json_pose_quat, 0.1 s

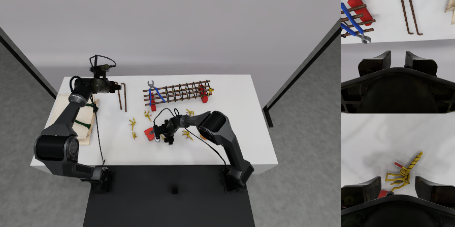R 260 21 31, 9 26 -96, -97 -18 -14, 57. L 401 283 308, 60 -8 -79, 9 100 -3, 26. Camera -161 3 1003, 51 -1 -86, -1 -100 1
{"right": {"position": [0.260, 0.021, 0.031], "rotation": [0.132, -0.768, 0.625, 0.047], "gripper": 0.057}, "left": {"position": [0.401, 0.283, 0.308], "rotation": [0.319, 0.035, 0.947, -0.029], "gripper": 0.026}}

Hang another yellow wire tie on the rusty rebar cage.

{"right": {"position": [0.262, 0.024, 0.026], "rotation": [0.135, -0.765, 0.628, 0.047], "gripper": 0.058}, "left": {"gripper": 0.025}}
